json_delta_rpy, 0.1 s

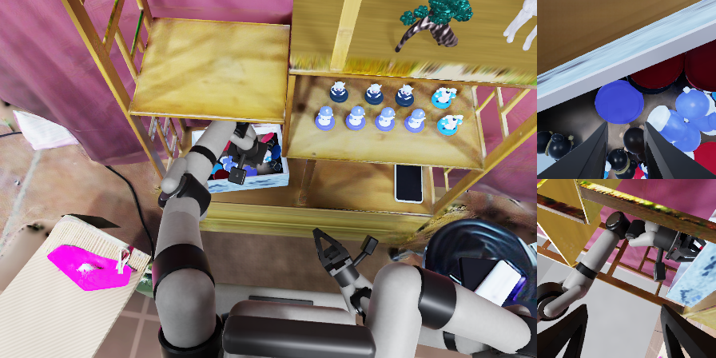R 263 -75 164, 73 62 31, 40 -2 -92, 58. L 499 121 44, -4 2 -100, 23 97 1, 28. Camera -28 40 1135, 41 1 -91, 6 -100 1

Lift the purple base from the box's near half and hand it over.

{"left": {"position": {"x": -2.1, "y": 0.9, "z": -6.4}, "rotation": {"roll": 0.4, "pitch": 0.2, "yaw": 0.0}}}
